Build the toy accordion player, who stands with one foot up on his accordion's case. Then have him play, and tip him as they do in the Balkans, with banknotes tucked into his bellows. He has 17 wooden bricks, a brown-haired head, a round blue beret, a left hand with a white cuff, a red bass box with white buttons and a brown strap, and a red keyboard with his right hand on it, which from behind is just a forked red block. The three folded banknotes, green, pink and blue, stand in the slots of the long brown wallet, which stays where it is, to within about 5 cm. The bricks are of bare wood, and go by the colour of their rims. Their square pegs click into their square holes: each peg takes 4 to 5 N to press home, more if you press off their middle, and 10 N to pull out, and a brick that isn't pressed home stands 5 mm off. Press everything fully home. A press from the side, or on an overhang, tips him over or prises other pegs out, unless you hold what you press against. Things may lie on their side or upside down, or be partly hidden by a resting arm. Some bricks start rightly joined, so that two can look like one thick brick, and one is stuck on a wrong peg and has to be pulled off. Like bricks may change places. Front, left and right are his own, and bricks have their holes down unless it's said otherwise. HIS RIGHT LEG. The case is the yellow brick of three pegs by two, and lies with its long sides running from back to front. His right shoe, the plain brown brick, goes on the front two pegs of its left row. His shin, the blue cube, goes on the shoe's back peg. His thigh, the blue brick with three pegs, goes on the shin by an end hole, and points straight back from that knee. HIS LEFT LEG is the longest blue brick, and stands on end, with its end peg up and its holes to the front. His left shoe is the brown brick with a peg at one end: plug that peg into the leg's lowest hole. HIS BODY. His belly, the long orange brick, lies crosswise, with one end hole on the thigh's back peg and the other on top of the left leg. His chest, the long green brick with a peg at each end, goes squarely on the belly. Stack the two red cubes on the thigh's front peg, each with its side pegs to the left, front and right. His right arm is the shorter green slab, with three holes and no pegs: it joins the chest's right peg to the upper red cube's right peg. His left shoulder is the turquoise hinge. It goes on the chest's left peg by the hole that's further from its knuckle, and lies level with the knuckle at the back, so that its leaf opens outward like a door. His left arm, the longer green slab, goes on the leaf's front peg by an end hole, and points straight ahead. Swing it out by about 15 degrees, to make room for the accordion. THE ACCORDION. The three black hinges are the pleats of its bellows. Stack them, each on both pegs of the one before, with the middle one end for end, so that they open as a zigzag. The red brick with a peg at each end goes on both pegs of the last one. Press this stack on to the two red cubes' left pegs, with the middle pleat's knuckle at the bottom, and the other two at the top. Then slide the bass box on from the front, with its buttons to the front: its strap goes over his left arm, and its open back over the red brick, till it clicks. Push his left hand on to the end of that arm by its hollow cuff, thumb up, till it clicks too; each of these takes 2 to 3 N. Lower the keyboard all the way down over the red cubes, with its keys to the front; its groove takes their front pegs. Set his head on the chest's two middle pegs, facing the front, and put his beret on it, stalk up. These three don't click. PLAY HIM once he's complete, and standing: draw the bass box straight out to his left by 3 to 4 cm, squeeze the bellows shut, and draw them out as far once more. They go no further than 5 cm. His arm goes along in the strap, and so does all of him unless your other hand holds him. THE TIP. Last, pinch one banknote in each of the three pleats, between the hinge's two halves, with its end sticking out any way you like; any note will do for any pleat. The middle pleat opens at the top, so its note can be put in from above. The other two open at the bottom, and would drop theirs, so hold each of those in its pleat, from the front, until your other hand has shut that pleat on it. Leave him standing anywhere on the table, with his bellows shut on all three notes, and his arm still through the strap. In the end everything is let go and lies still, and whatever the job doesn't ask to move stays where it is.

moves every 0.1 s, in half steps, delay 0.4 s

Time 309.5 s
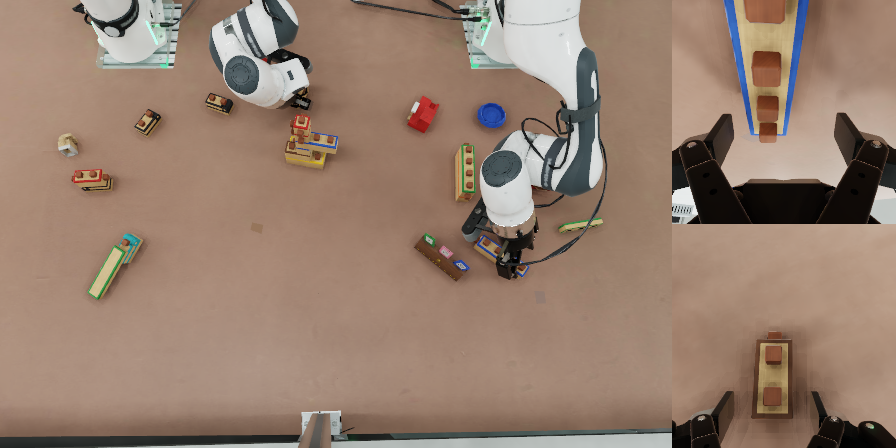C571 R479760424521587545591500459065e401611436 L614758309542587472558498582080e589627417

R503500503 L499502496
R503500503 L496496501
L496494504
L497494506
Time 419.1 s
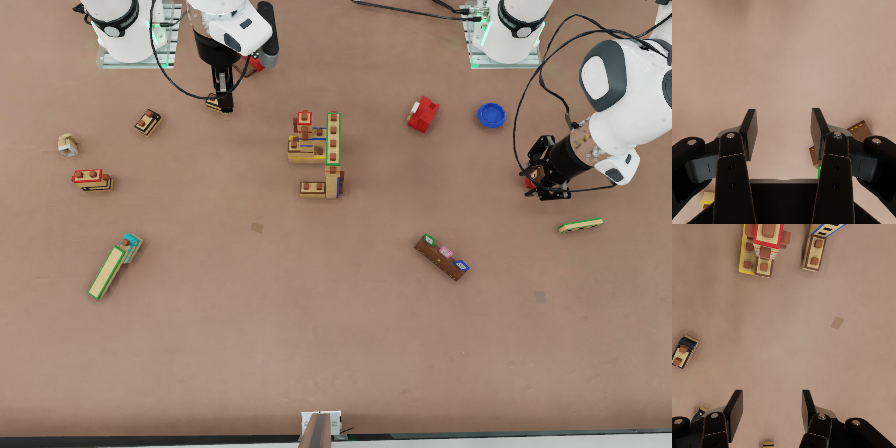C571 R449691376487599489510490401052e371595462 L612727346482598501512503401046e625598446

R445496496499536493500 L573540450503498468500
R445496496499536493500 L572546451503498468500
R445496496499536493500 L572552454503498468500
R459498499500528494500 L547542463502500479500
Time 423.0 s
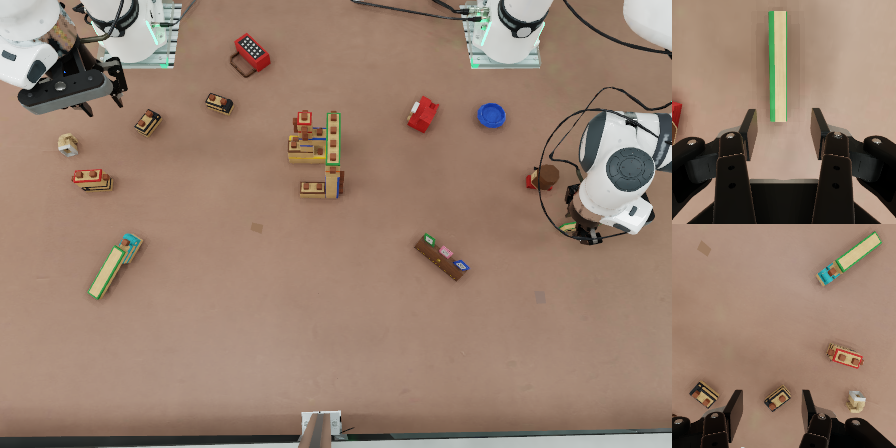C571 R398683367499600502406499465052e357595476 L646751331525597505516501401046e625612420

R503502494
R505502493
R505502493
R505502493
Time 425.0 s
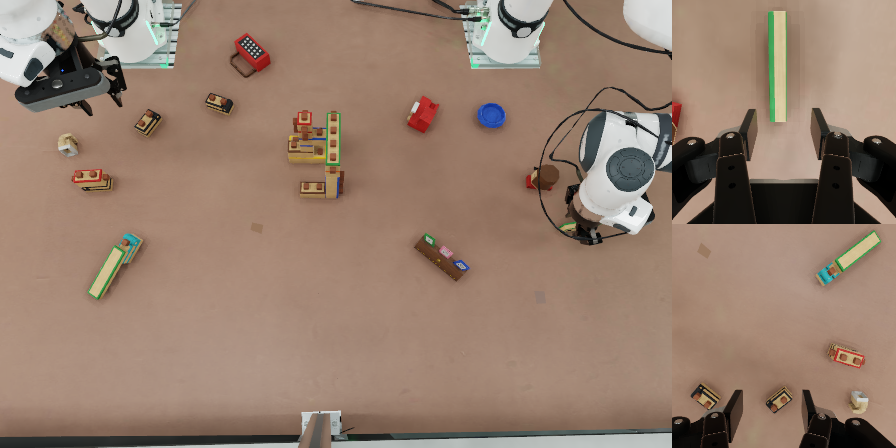C571 R398683367500600501406500466052e356595477 L646752331526597505516500401046e625612419

L506526503
L504516502
L504516502
L506516500
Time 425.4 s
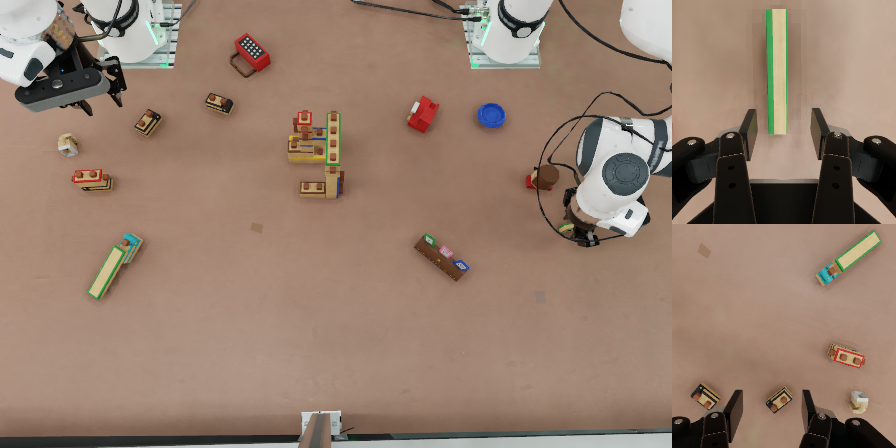C571 R398683367500600501406500466052e356595477 L647757332526597505516501401046e625614417

L506520500
L506520500
L503516500
L501510499
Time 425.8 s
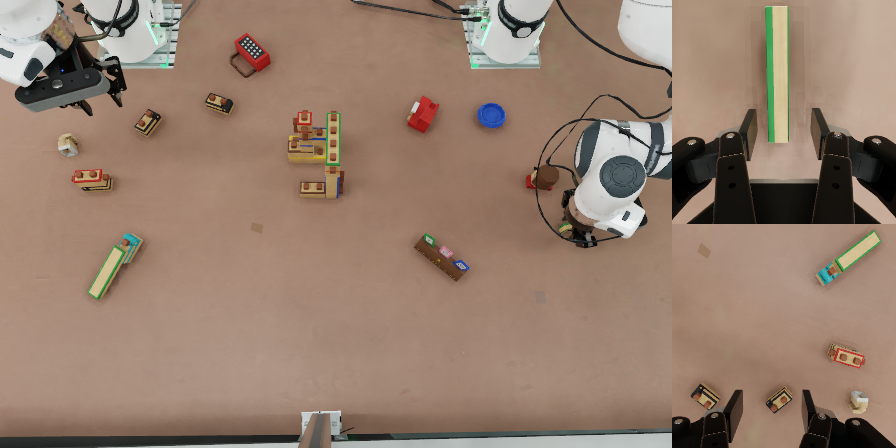C571 R398683367500600501406500466052e356595477 L648759332526597505516501401046e625616416

L501506499
hold
hold
hold
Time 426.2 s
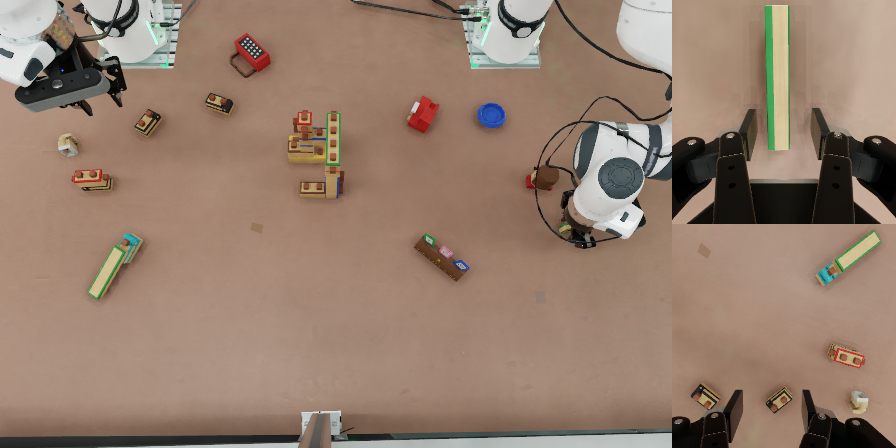C571 R398683367500600501406500466052e356595477 L648761332525597505516501401046e626616415

hold
L501502499500500500460
L501502499500500500460
L501502499500500500460
L501502499500500500470
L500502500500498500484
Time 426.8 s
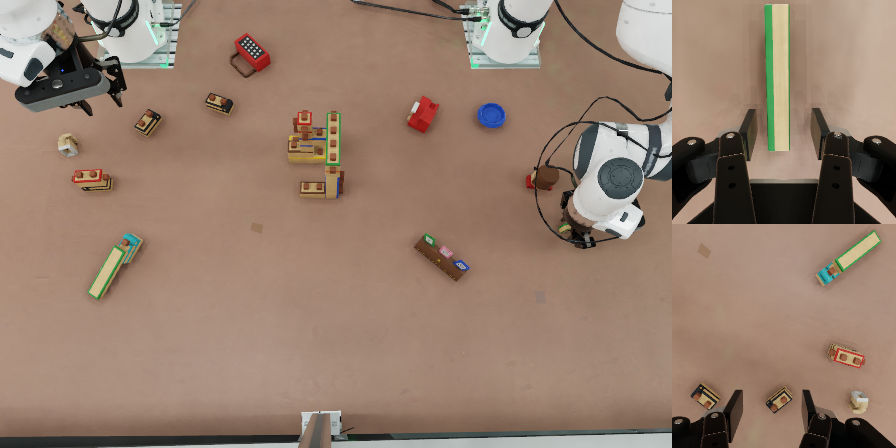C571 R398683367500600501406500466052e356595477 L648761332525597505516501401046e626617415

L500502500500498500484
L500502500500498500484
hold
hold
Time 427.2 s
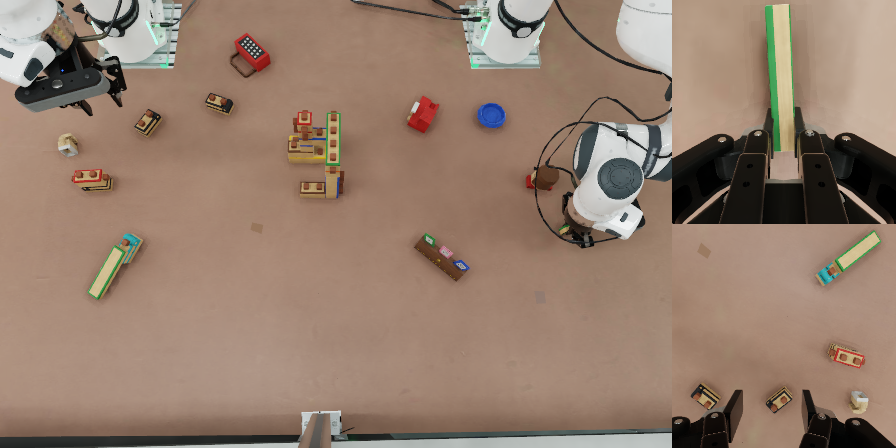C571 R398683367500600501406500466052e356595477 L648761332526597505516501401016e626617415

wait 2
R524504505495492507500
R549506515491486517500
R572510523485480525500
R586516530482476530500
R579520528484478528500
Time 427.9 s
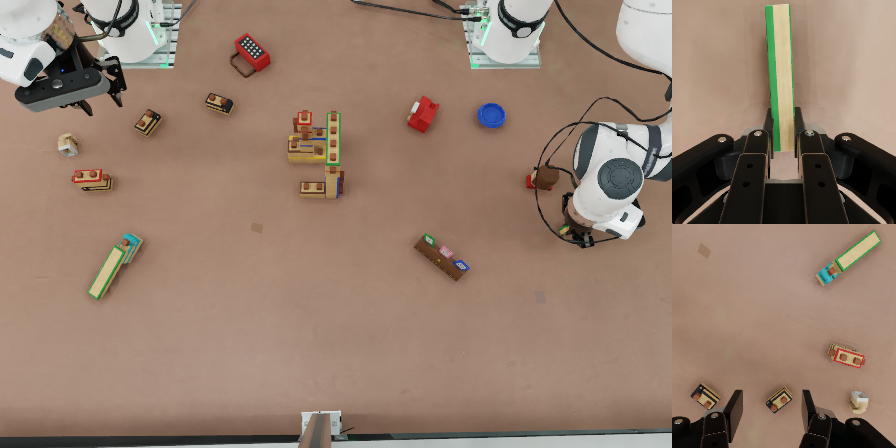C571 R398683367500600501406500466052e356595477 L648761332526597505516501401016e626617415

R575522526484476528500
R573522521483476529500
R566522516483478526500
R573522518483478526500 L500486500
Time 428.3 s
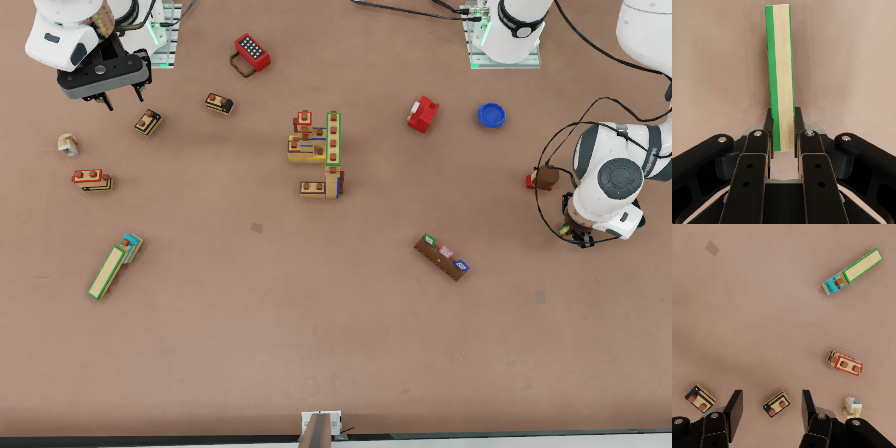C571 R411684372488599492411486457052e358595478 L648762332526597505516501401016e626617415

R577522517484478528500 L500470500
R572518513486478526500 L500462500
R577516514484478528500 L487436509500500503490
R582514513486478529500 L475412520501500504490
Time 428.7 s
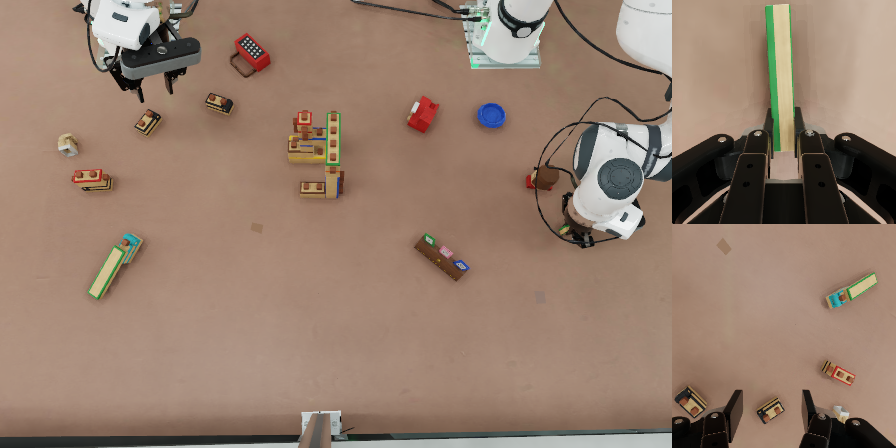C571 R422685376477596482419471448052e361595477 L648761332526597505516500401016e626617415

R577512511486480529500 L466400528501502507490
R577510514486482529500 L447392540501502510490
R576510512487482528500 L432394553502502514490
R576510512487482528500 L422398566502502517490
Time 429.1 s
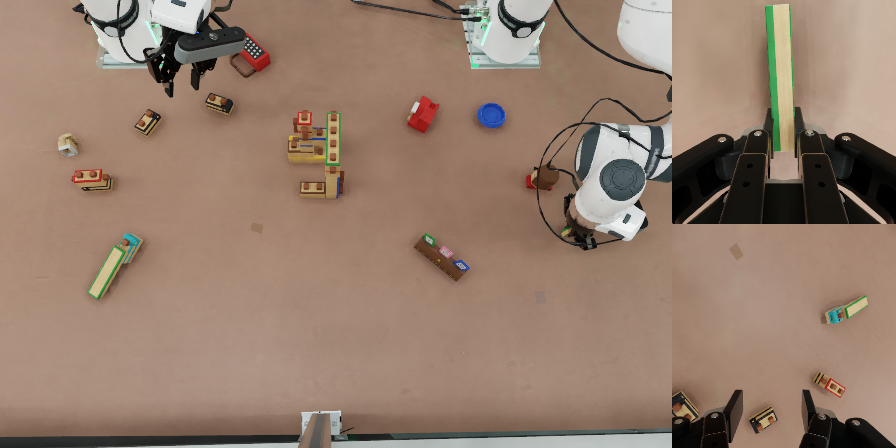C571 R433688380469590470431457443052e366595474 L649759330526596504517500401016e625615416

R556508506490486522500 L436422563503504516490
R559508506490486522500 L433428566503506516490
R562508506489486524500 L429430567505506517490
R572508511487484528500 L420428570503506519490
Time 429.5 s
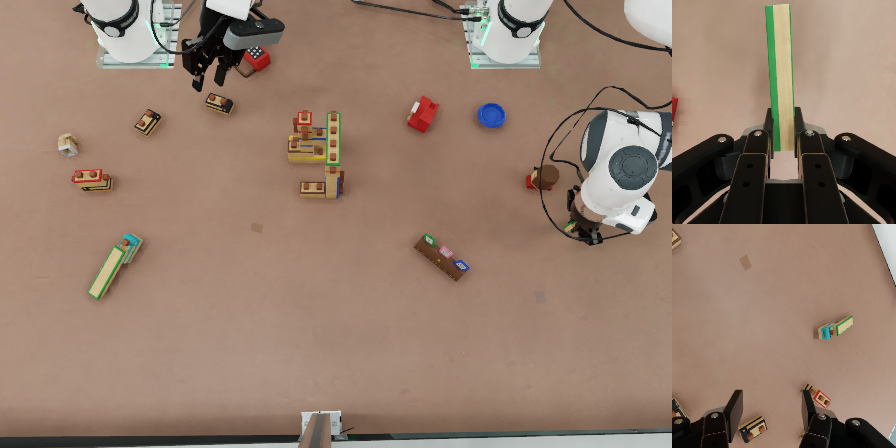C571 R444689384462583459443444440052e372595469 L642746331524597503518499402016e625610423

R560508510490488522500 L432438562503506516490
R565512512490488522500 L429438564502506517490
R568510509489486524500 L424438568503506519490
R573510512486484526500 L416436574502506520490
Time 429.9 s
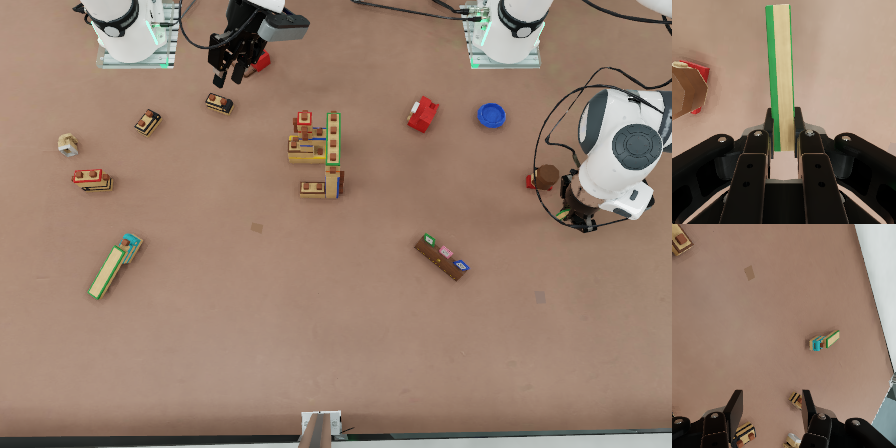C571 R453690386458576450455435439052e379596464 L634739335518598504518500402016e624605430

R562510512490488522500 L430444566502506517490
R566514513490488522500 L429444567502506517490
R569512510490486522500 L424444571501506518490
R576510512487484525500 L416442574502506520490
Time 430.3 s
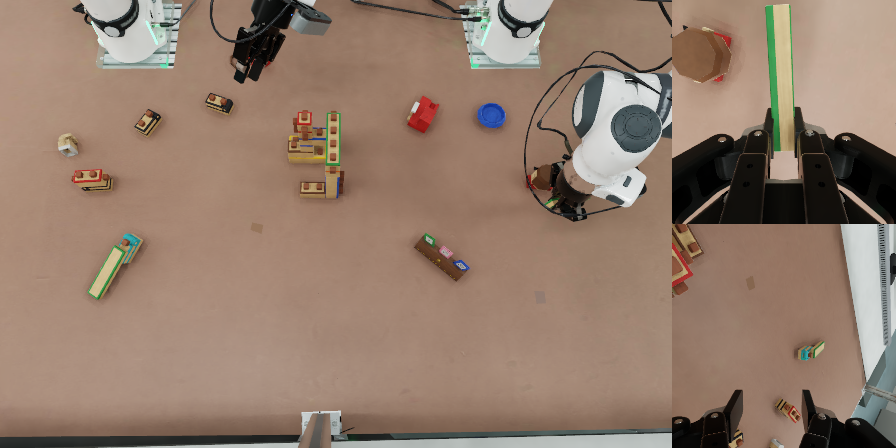C571 R462691388455568442467427440052e388598459 L625733339513599504518502402016e624602437

R562510512491488519500 L432450567502506517490
R564512514489488521500 L430448569502506517490
R567512515489486524500 L426448570501506518490
R576512518486484526500 L416446574500506521490
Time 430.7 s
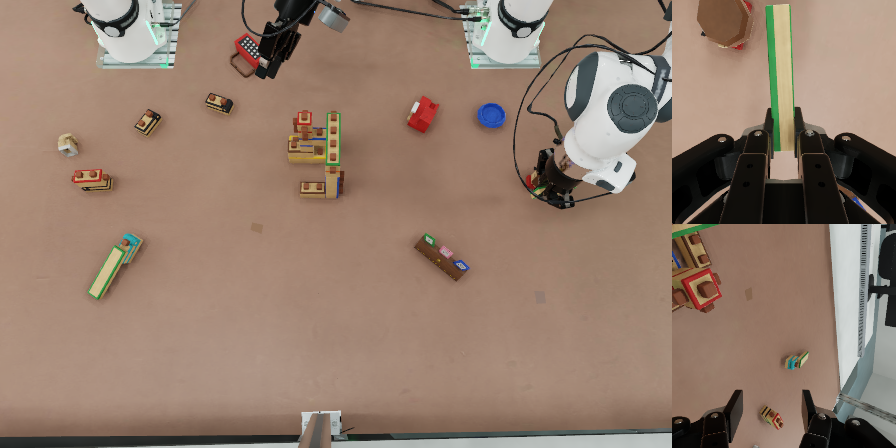C571 R471692391454559434480421443052e396602454 L615727344507600504518503402016e623599443

R562512514490488522500 L432452567499508517490
R566514516492486524500 L430452569499508517490
R569512513492484526500 L427450571501506518490
R576510515489482529500 L418448574502506520490
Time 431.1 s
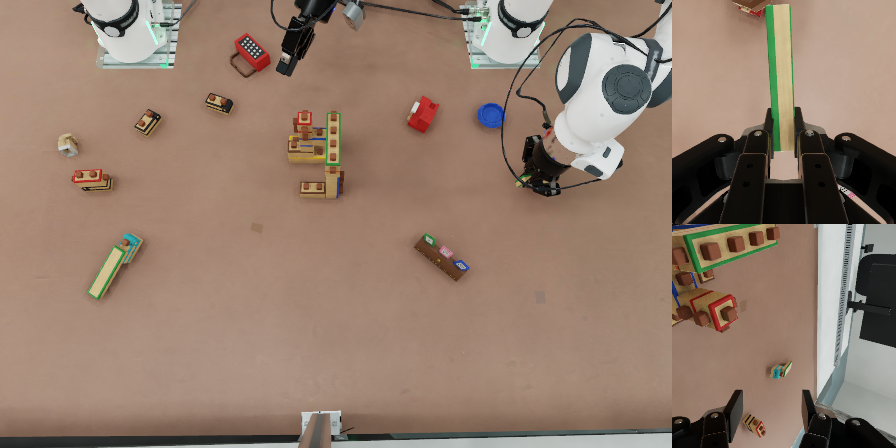C571 R480693394454550426492415448052e406608452 L605722349500600504518504402016e622597449

R559510511492488524500 L435454565501506516490
R562512514493488525500 L433454566499506517490
R567512512492486526500 L429452570499506517490
R576508512489484529500 L420450575499506520490
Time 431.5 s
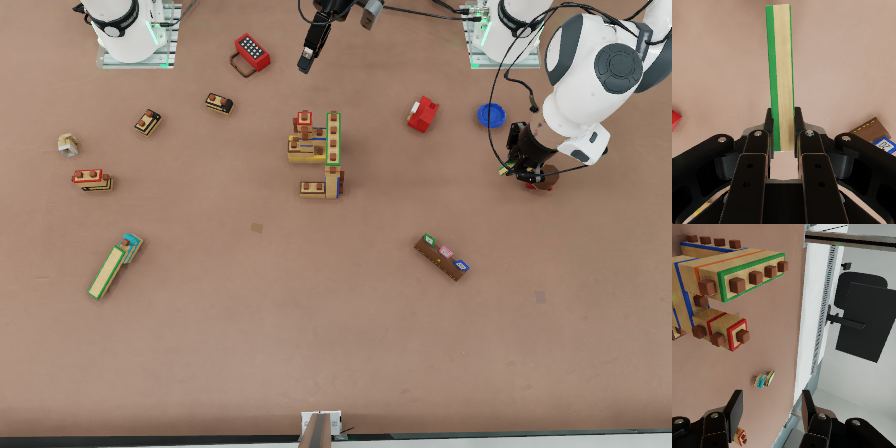C571 R490694397457541419504412453052e415614452 L595718354494600504517505402016e622596455

R559510511490488525500 L436456566499506517490
R562512514490488525500 L434456568499504517490
R564512514490486528500 L431454570501504518490
R573510515487484531500 L421452574499502520490
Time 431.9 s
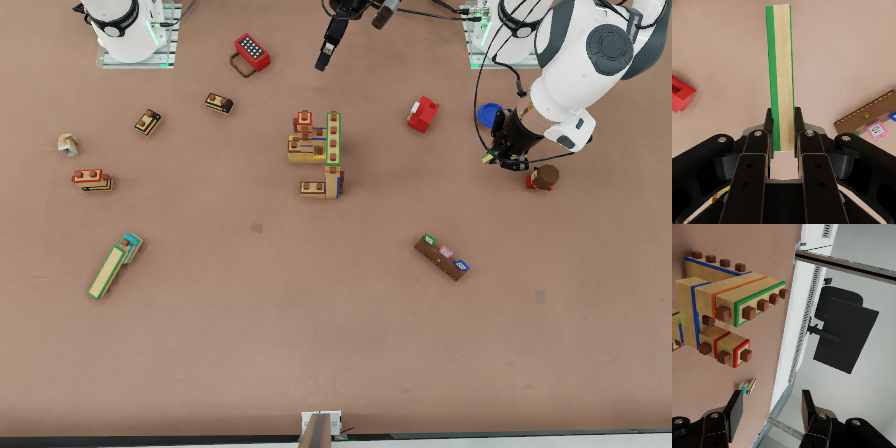C571 R500695400461532414517410459052e422621453 L585713358488599504516506401016e622595459

R557510513490490525500 L437458568499504517490
R559512514489490526500 L436458569499502517490
R566512513487488528500 L433458569499502517490
R574510514486484529500 L424456574501500518490
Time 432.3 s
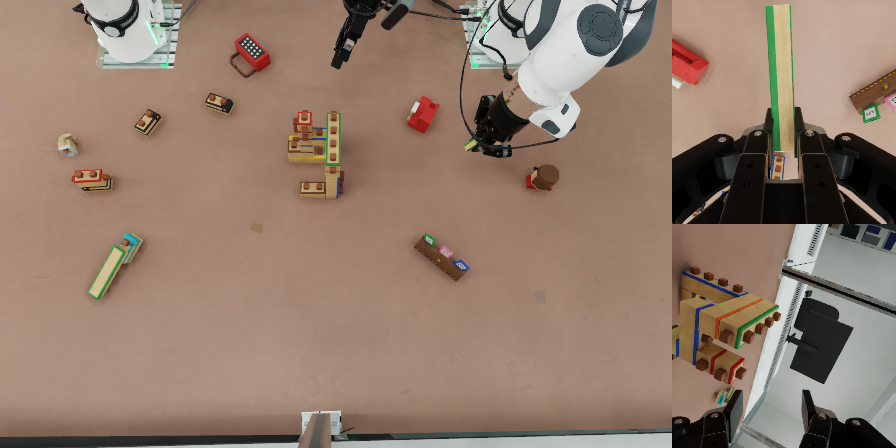C571 R509696403466523409529410467052e429628456 L574709363482598504514507401016e622595464

R556512511489490524500 L439462566501500516490
R558512510489490524500 L437464568501500516490
R562510506487488528500 L433464569499500517490
R572510505486486529500 L424462571499500520490
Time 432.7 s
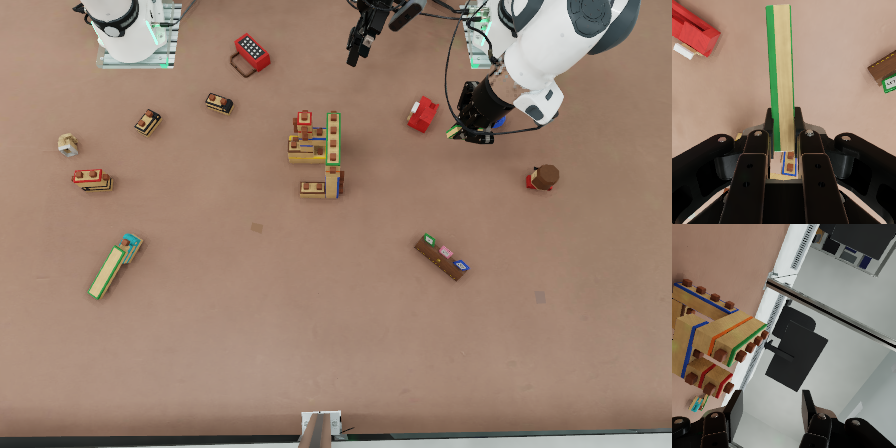C571 R519697406473513405541412476052e434635460 L564705368475597504513508401016e623594468

R557512503489490524500 L440468562498500515490
R564516496489488524500 L440470562498500515490
R567516488489486526500 L443474557496500517490
R567514482489486526500 L442474555496498517490
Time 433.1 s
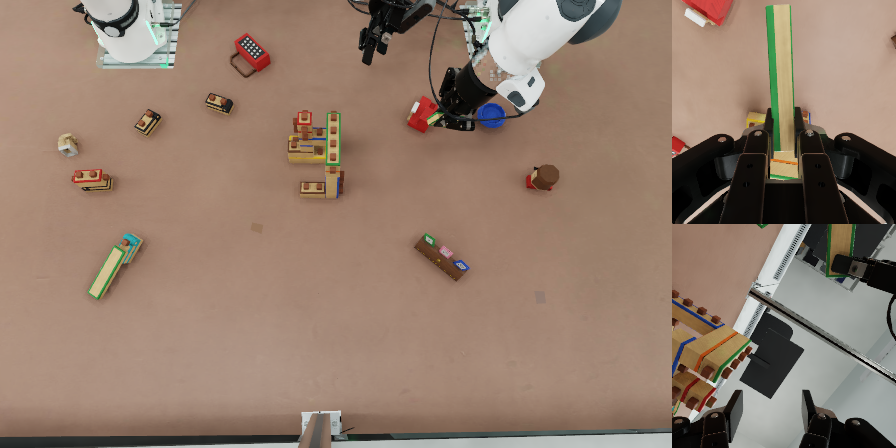C571 R528698408480504402551415486052e438642464 L553701374469595505512510401016e623594471

R552512483492490521500 L457478547495498513490
R535510473495494515500 L465480545495498513490
R523508469498498513500 L470482541497498511490
R517504465498498510500 L474482540497498511490
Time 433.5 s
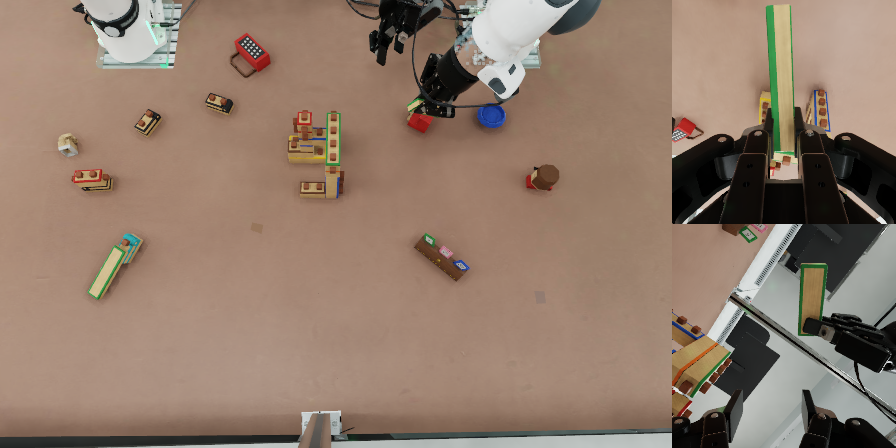C571 R536699408487496401560420495052e441648466 L544699379464593506511511401016e623594473

R513504467498498510500 L477484537495498510490
R511506471500498508500 L484484533495498510490
R508508474500500508500 L487484533495498510490
R507508472501500510500 L489484532497498508490
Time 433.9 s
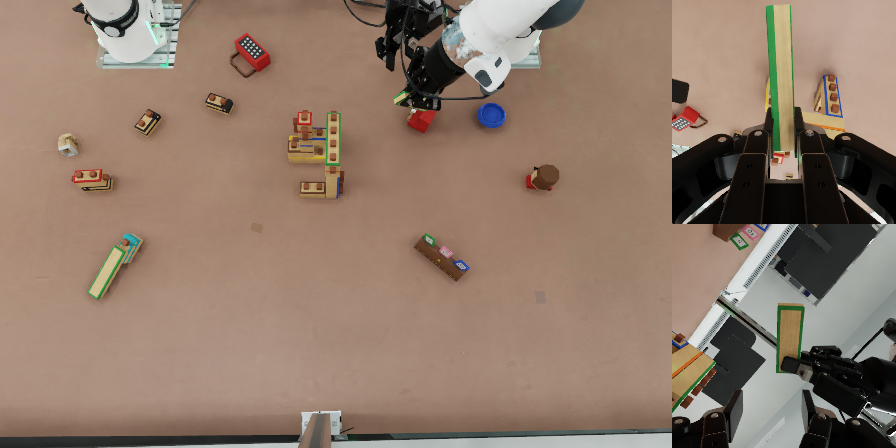C571 R540699405490493401563422499052e442651466 L538698382461592506510511401016e623594473

R506508471502500509500 L487484533497498508490
R504508469502500509500 L486484535495498510490
R506508473501500507500 L489484532497498508490
R505506479501500507500 L496486528495498507490
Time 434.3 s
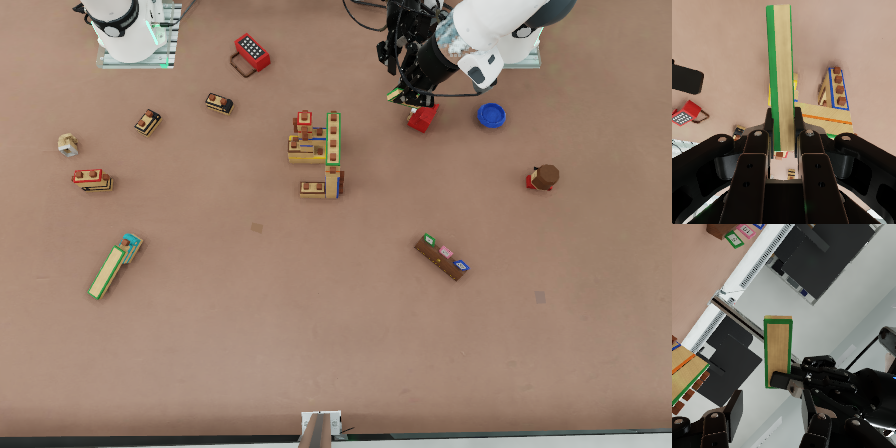C571 R540699402490492401563422500052e442651465 L535698384459591506510511401016e622594474

R506506486501498507500 L502486526495498507490
R506506489501498507500 L503486524495498507490
R506506489501498507500 L503486524495498507490
R506506489501500507500 L503486524497498506490
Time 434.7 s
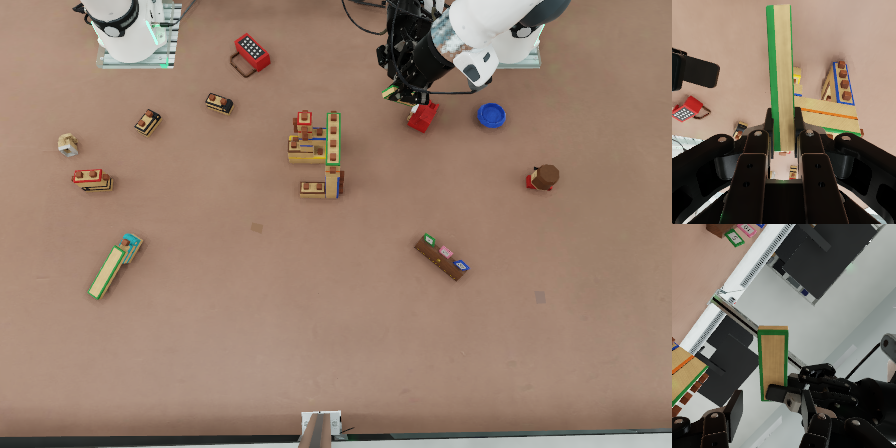C571 R540699399490492401563423499052e442651464 L533697385458591506510512401016e622594474

R506506489501500507500 L503486524497500506490
R505506490501500507500 L503486524497500506490
R505506490 L503486524497500506490
R503506492 L503486524497500506490
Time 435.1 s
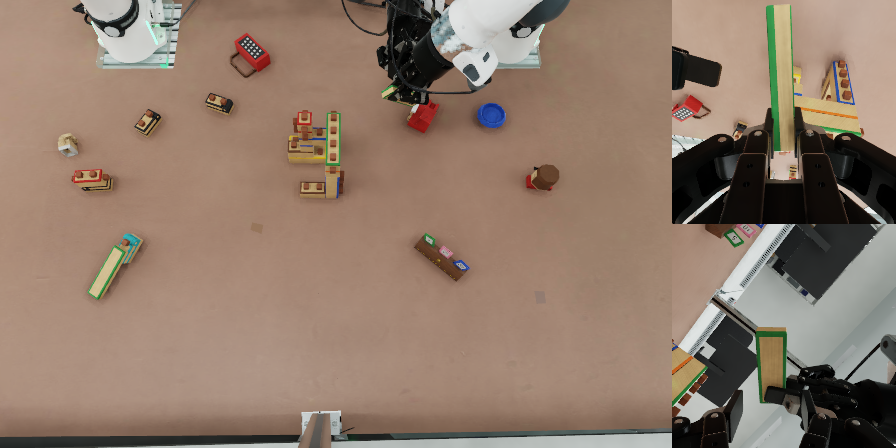C571 R540699399490492401564423500052e442651464 L533697385458591506510511401016e622594474

R503506492 L503486524497500506490
R503506492 L505486523496500504490
R503506492 L505488517496500504490
R503506492 L504490510
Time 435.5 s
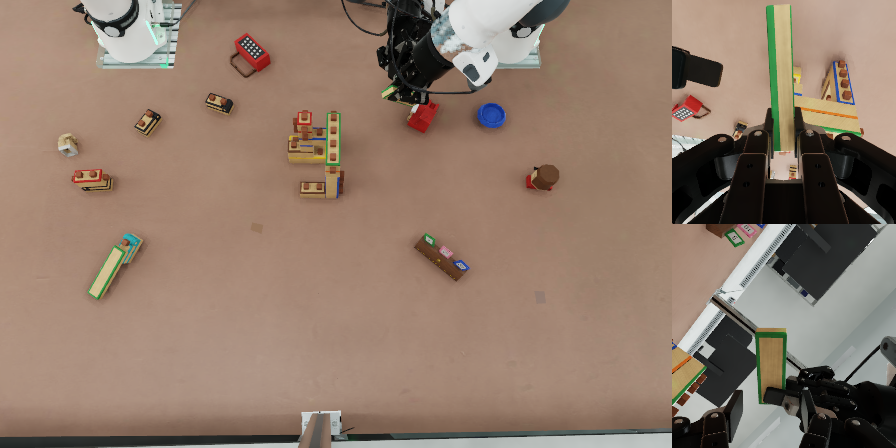C571 R540699399490492401564423500052e442651464 L533697385458590506510512401016e623594474

R503506492 L503494503
R503506494
R501506499
R501504501
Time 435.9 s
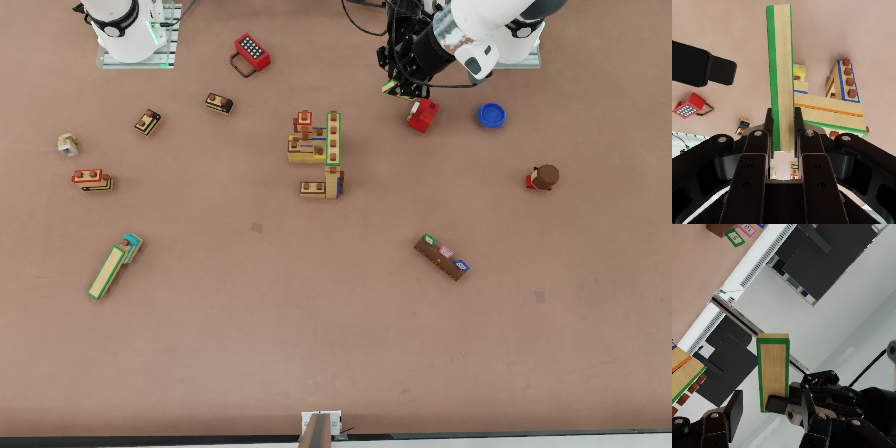C571 R540699399491493401565424499052e442651464 L533696388457590505511511401016e624595477

R503504503
R503504503
R503504503
R503504503
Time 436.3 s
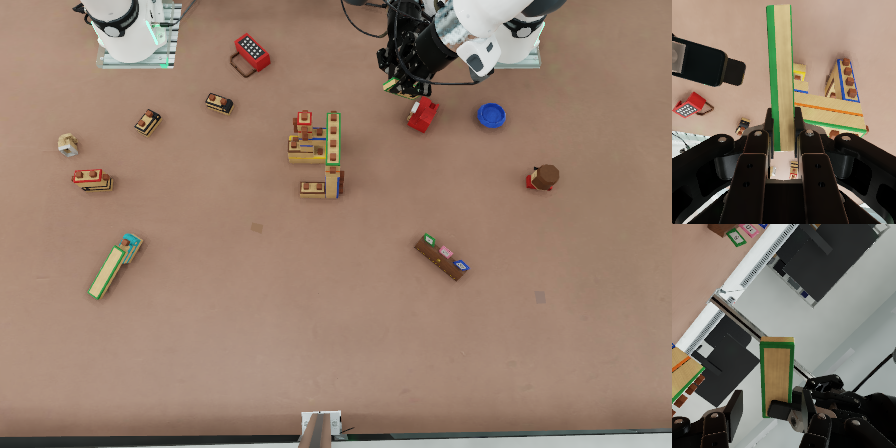C571 R541699398491493401566425499052e442651463 L534696388456590505511511401016e624595478

R503502503
hold
hold
hold
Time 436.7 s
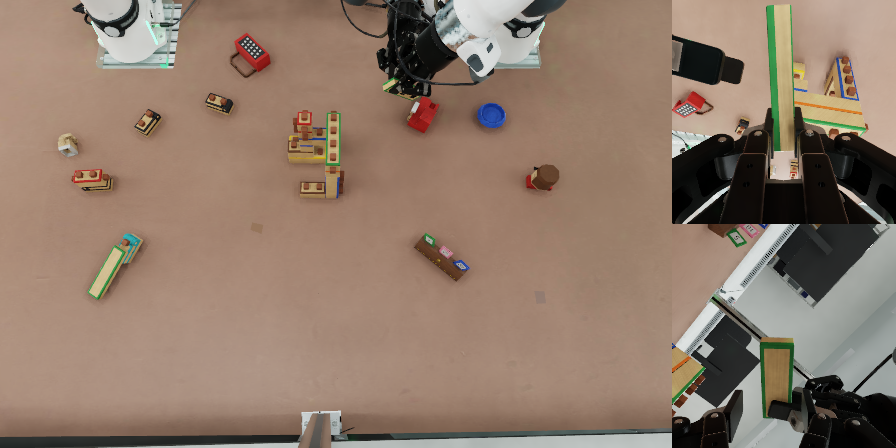C571 R541700398491493401566425499052e442651463 L533696388456590505511510401016e624595478

R502498487501500499500
R501494475501498499500
R500492467
R498492462
R496492466
R496490471
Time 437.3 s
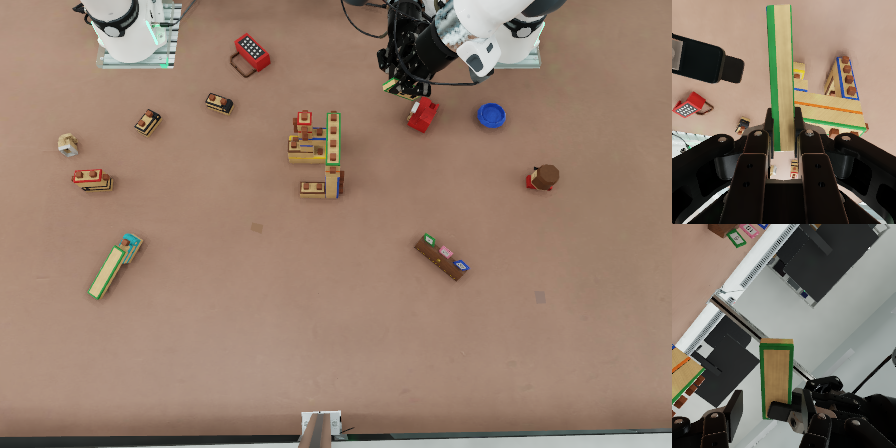C571 R541700397491493401566425500052e442651463 L533696388456590505510510401016e624595478

R494490478
R494490481
R495488480
R495488480
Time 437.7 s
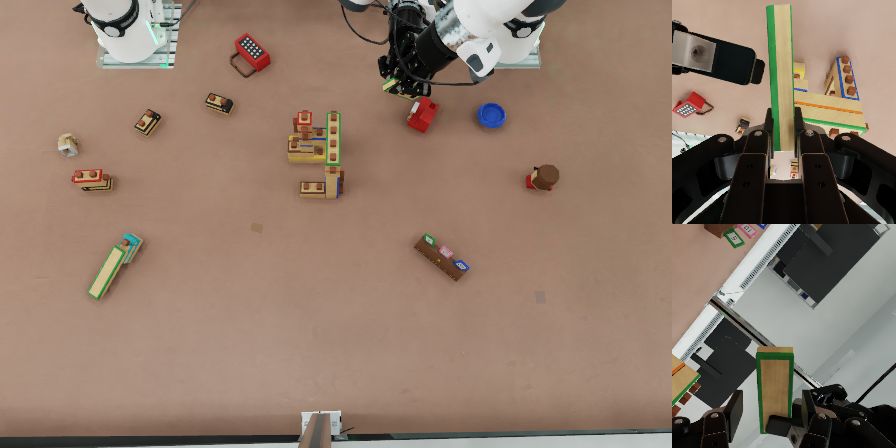C571 R541700392491493401566425499052e442651461 L533696388456590505510510401016e624595478

R494488484
R493488490
R495488494
R494488497
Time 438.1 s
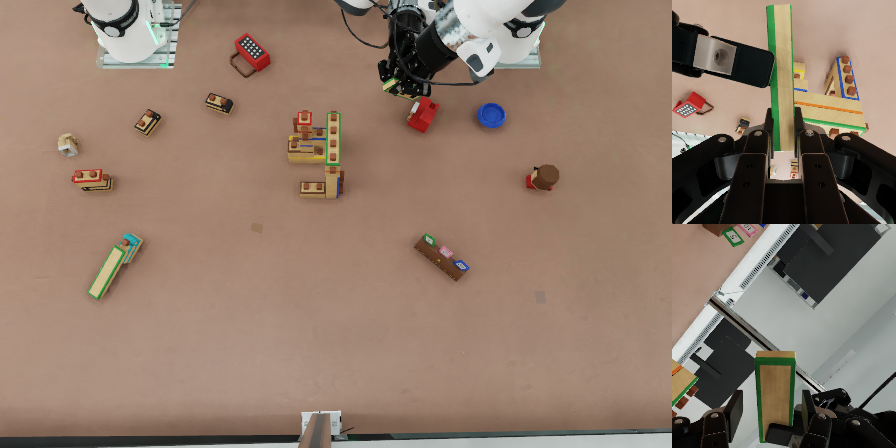C571 R541700390491493401566425499052e442651460 L533696388456590505510510401016e624595478

R496488498
R496488498
R494490497
R494490497
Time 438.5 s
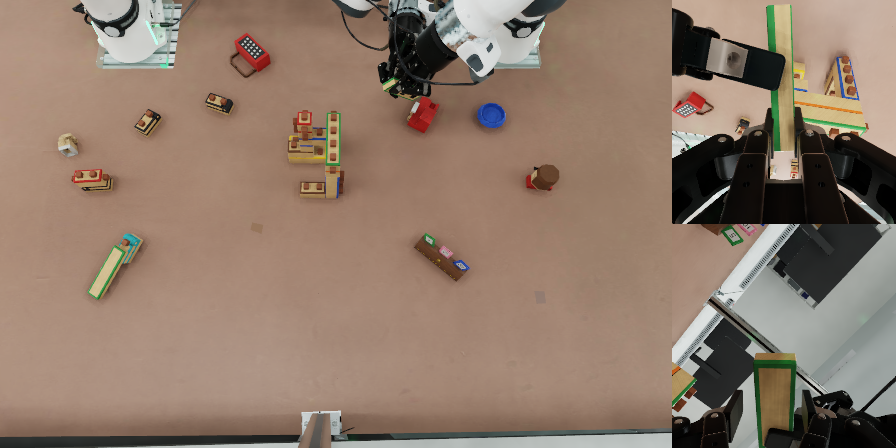C571 R541700389491493401566425499052e442651460 L533695388456590505510510401016e624595478

R494490497501498499460
R494488497501498499460
R494488497501498499460
R492490497503498500468
R492492497503500500470
R492492497503500500470
R492492497503498500470
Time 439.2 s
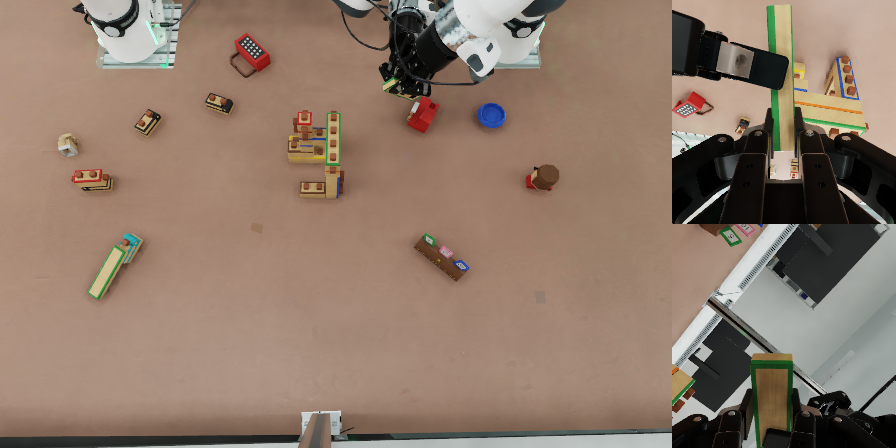C571 R541699389491493401566424500031e442651460 L533695388456590504510510401016e624595478

R492492497
R492492497
R492492497
R492492497
R492492497
R492494497
R492494497
R490496498 L500504503
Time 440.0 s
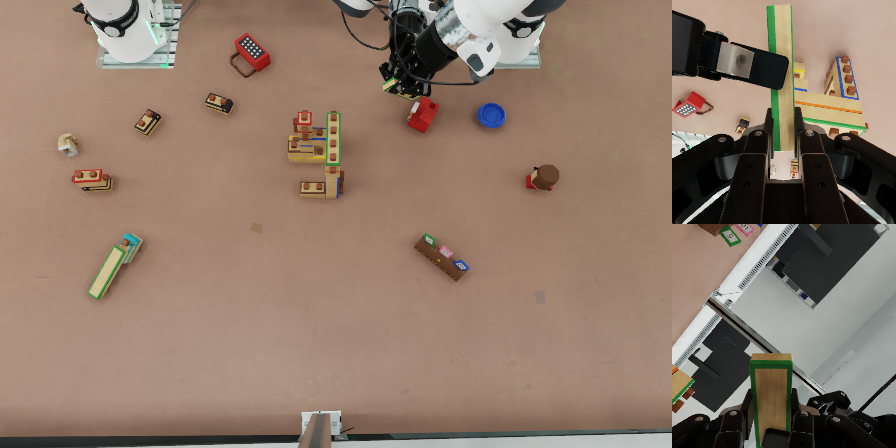C571 R541699389492493401566424500031e441651459 L533695388456590504510510401016e625595478

R492496500 L500506503
R492496500 L500506503
R492496500 L500506503
R492496500 L500506503
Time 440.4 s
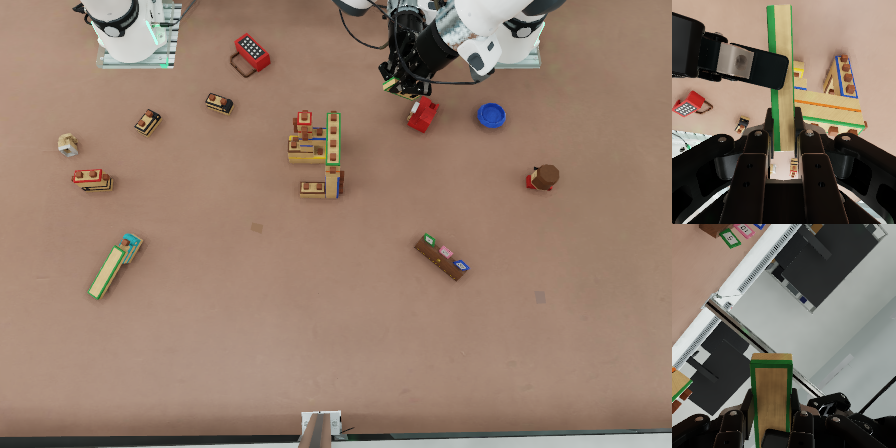C571 R541699388493494400566425500031e441649459 L533695388455589504511510401016e625595479

R492496500 L500506503
R492496500 L500506503501500499514
R492496500 L500506503501500499512
R493498498 L500506503501500499512
R492498500 L500504500500500500505
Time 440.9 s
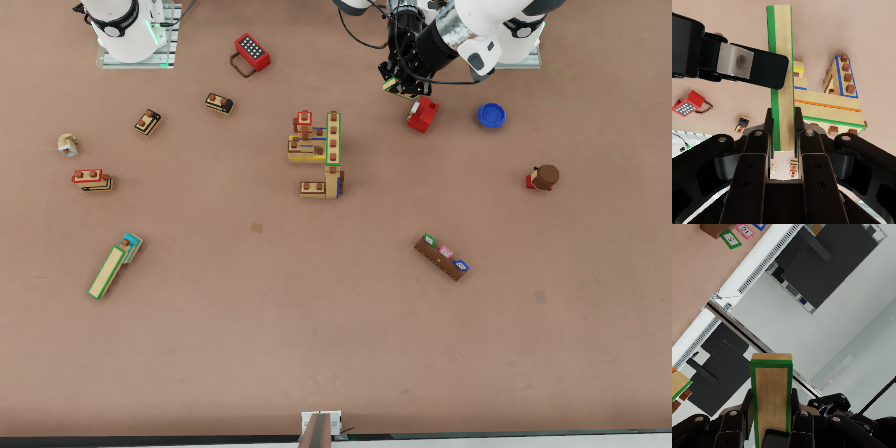C571 R541699388494494400566425500031e440648459 L533695388455589504511510401016e625595479

R496506504 L499498496
R495512507 L497496494
R497514506 L497496494
R497516506 L497496494
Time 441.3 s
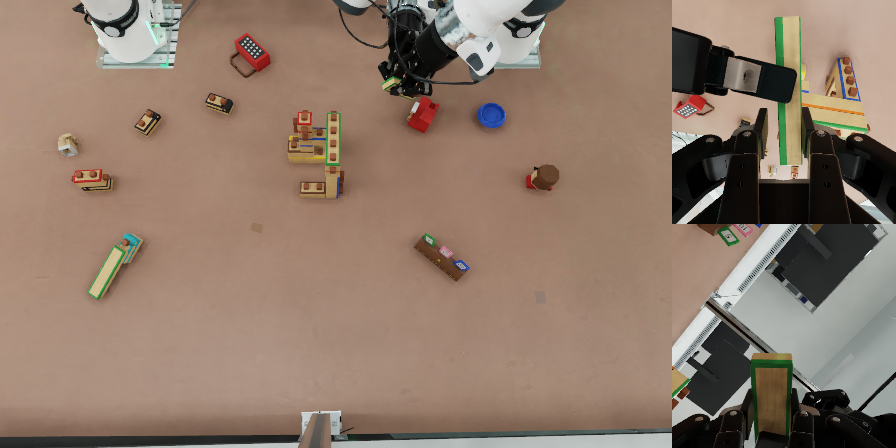C571 R541697387493494400566424500031e440648459 L534696389456590505510510401028e625595479

R497516506 L497496494
R497516506 L497496494
R497516506 L497496494
R498516507 L506476495
R498514507 L516458494
R500510506 L526430493500504500500
R500508506 L534406493499508499500
R500506506 L538404495500510497500
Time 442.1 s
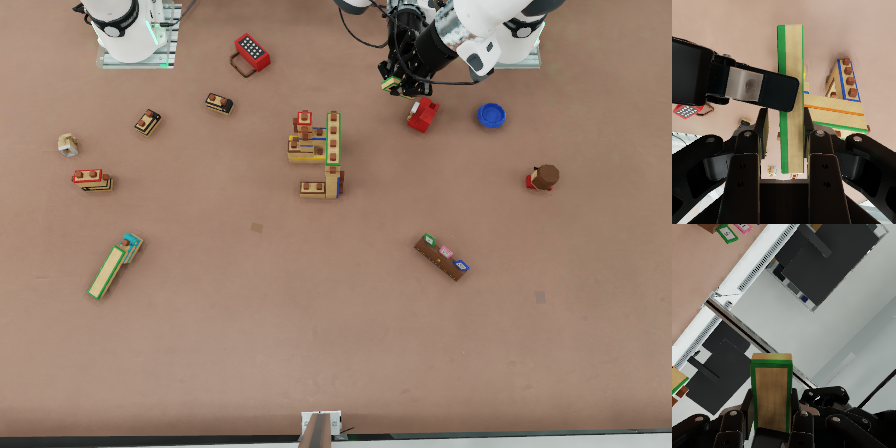C571 R540697387493494400565424499031e440647459 L534696388456590504511510401028e625595479

R500506506 L523412490496526496500
R500506506 L506426489493538493500
R482514513498504491490 L484450485492550491540
R464524522497506481490 L467468479493554490540
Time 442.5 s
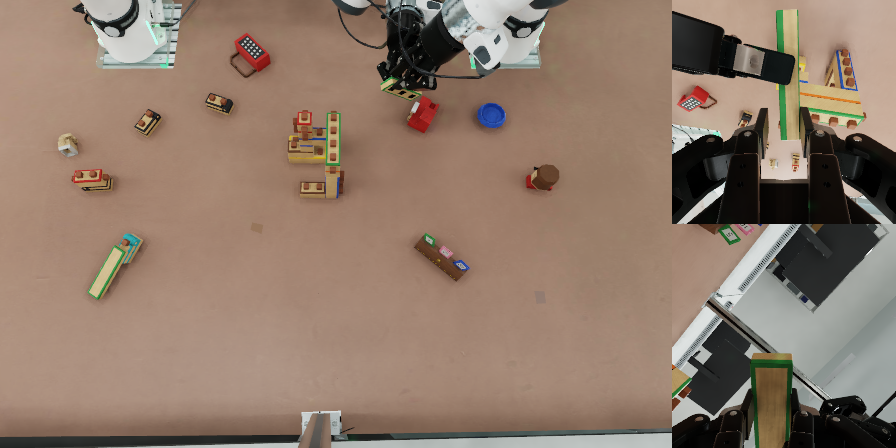C571 R540698387493494400566425499031e440647459 L535686388454589505508510401028e626595481

R443534533496508471490 L457492474496554490540
R430540539496508466490 L450508472496552490537
R437534538497506470490 L456516472499542490525
R433530539497504467490 L456518475499542490512
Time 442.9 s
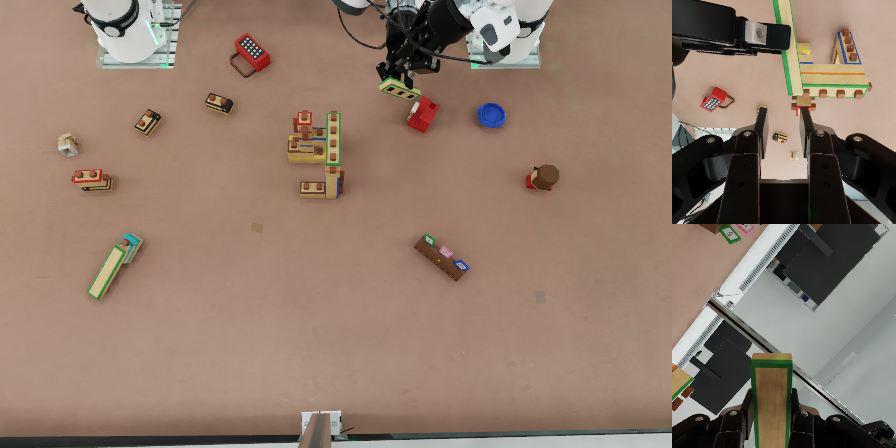C571 R538699388491494401562422499031e440647459 L534675388456589509488505401040e627595481

R429528538498504464490 L457516477496542490500
R436522534499504469490 L464512478496538490500
R432524535499504469490 L464514478496540490500
R430528536497504467490 L461516478496542490500
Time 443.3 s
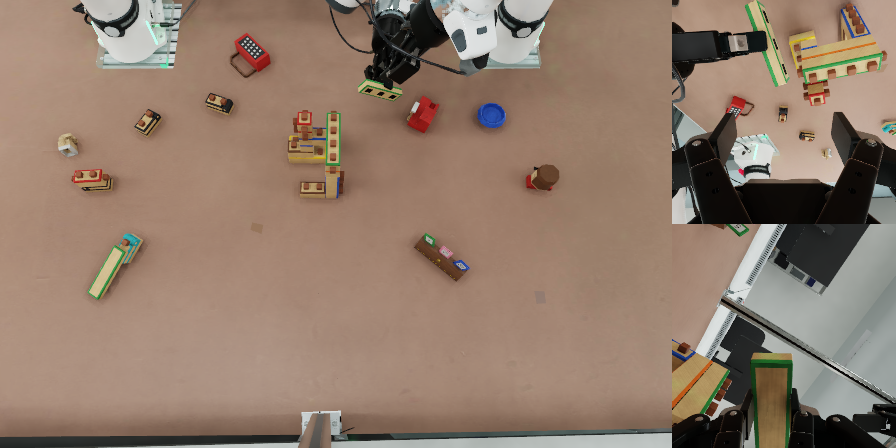C571 R528706393485494401548412498031e440645460 L526676387460590517467502406077e622595472

R438526532497504470490 L467516479496538490500
R433528534497504467490 L464518476495540491500
R430530533498506464490 L462520475495542491500
R439526531499504469490 L467520476496538490500
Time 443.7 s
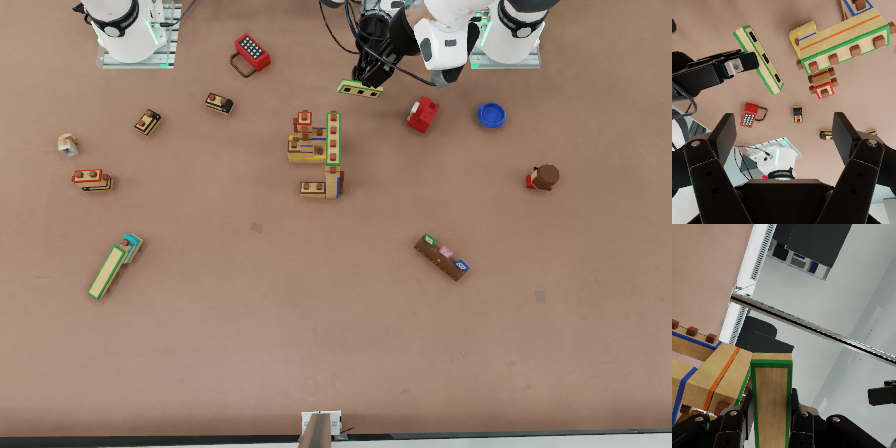C571 R517710397481496402531405498031e438642461 L520678386465591521449500414077e618595464

R440526511499504469490 L460522474496542490500
R437526490499504469490 L456524472495548491500
R451520466500504476490 L449528471495554491500
R468512450502502485490 L444532467493556490500
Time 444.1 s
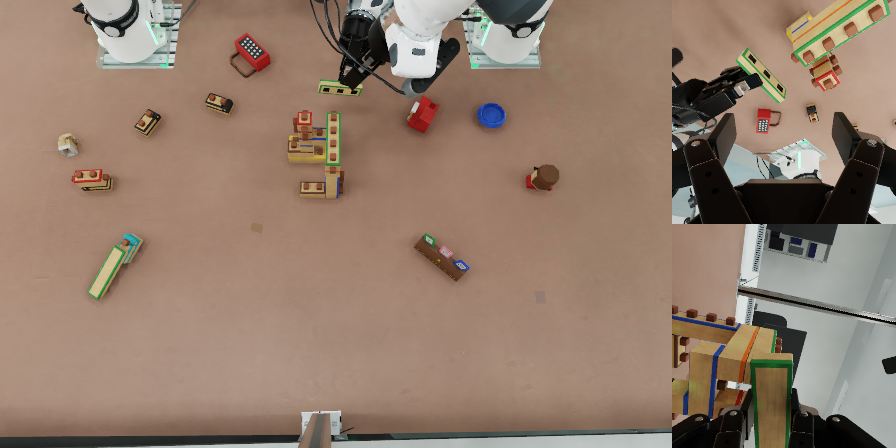C571 R507716401476497403514401499031e437639461 L514680385470592524434498425077e613597457

R490508450505500490490 L442536466493556490500
R504504453506498495490 L441538465493556490500
R511502471504496496490 L441544465493556490500
R515502487503494497490 L442546463492556491500
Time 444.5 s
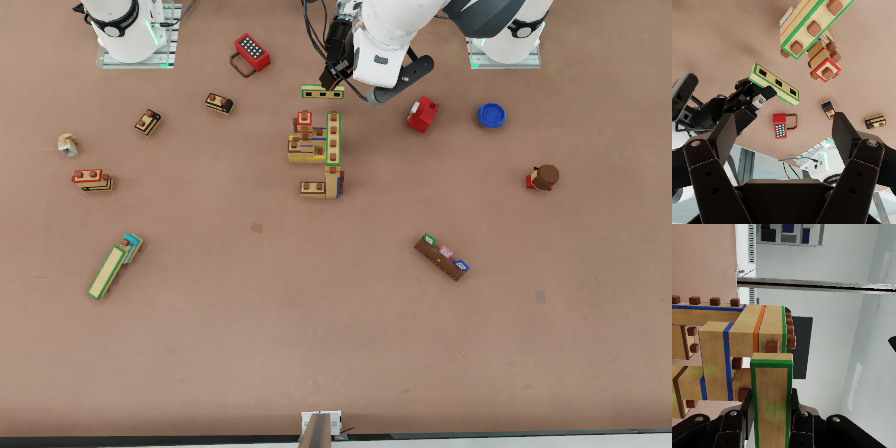C571 R498719399473497404502400502031e435637460 L507683384477593528418497443077e606600448

R517502498503492500490 L444560465492556491500
R517502501503492500490 L445570466492556491500
R518502502503492500490 L463556468495540491500
R520502501501492499490 L473562473496532493500
